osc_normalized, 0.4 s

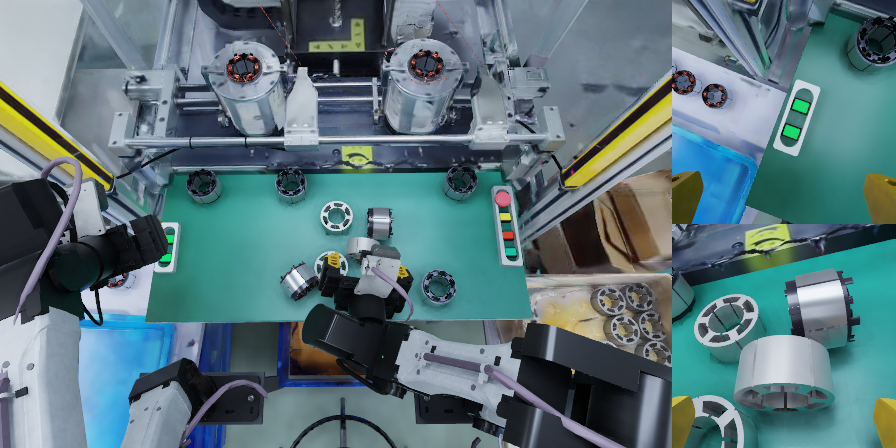R 217 -45 260, 87 -1 -49, -11 -98 -18, 92. L 219 323 376, 46 16 -87, 34 -94 1, 85. Camera 45 -3 944, 34 1 -94, -1 -100 -1

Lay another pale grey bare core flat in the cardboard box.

[0.023, 0.001, -0.020, 0.002, 0.002, 0.000, -0.97, 0.000, 0.000, 0.000, 0.000, 0.000, 0.000, -0.84]
